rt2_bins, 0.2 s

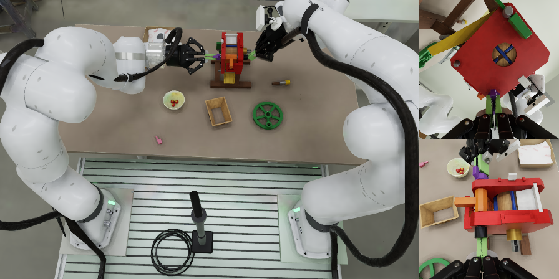R 492 -149 180, -7 64 -77, 100 3 -7, 0. L 488 -9 177, 2 -100 -1, 79 1 62, 7. Camera -204 -17 1076, 38 0 -92, 4 -100 1

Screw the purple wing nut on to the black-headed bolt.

0 128 128 128 128 128 128 254 128 128 128 129 50 128 255
